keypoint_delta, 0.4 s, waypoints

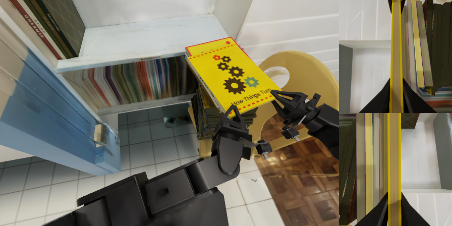R 319 380 281, -73 -1 68, 1 -100 -1, 15. L 182 380 226, 33 0 94, 0 100 0, 15. Base. Camera 445, -1 87 50, 100 1 0

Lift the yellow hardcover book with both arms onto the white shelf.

R499486499501492500501522502 L499487500501489500501518501 B500500500
